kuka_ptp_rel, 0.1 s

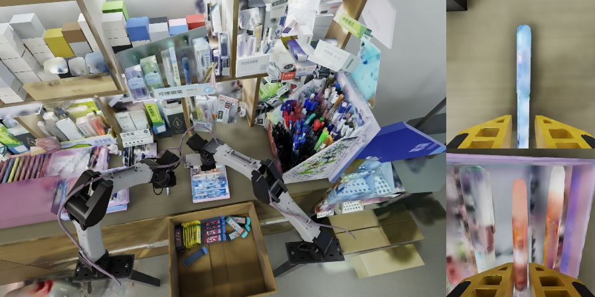R joints 47 151 137 -57 11 -50, 418 4 32, 35 11 -93, 93 7 36, 9. L joints -37 114 71 -35 -11 -41, 336 185 16, 28 3 -96, 8 -100 -1, 17. Camera -144 -43 997, 55 -3 -83, -7 -100 -1

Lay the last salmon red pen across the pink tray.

R: GRIP(3.1)
L: GRIP(16.2)
